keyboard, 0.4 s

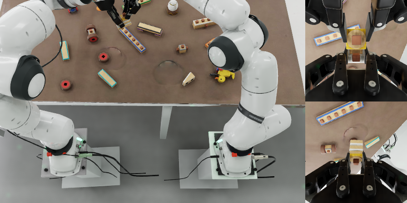R -115 924 770, -37 86 -34, 37 -20 -91, 31. L -144 958 750, 37 92 -9, 35 -23 -91, 32. Camera 1153, 0 93 36, 100 0 0

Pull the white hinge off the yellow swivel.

R> a2 r1 s2 x31 L> f3 s1 x32
